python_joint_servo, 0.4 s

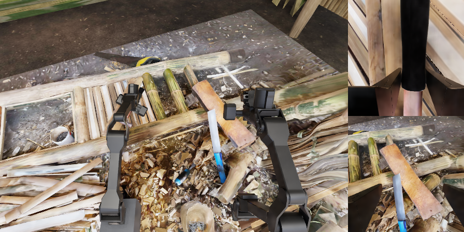R joints -1 70 73 -43 1 0, 354 -267 479, 77 -3 -64, -2 -100 1, 86. L joints -3 157 128 -31 -14 25, 620 273 137, 48 23 -85, -30 -86 -40, 28. Camera -100 34 1100, 56 -3 -83, -3 -100 1
right.servo_j([-0.017, 1.219, 1.280, -0.756, 0.012, -0.006])
right.gripper.move(0.086)
left.servo_j([-0.044, 2.748, 2.227, -0.546, -0.251, 0.435])
left.gripper.move(0.028)

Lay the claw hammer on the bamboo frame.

left.servo_j([-0.043, 2.762, 2.216, -0.521, -0.247, 0.438])
left.gripper.move(0.000)
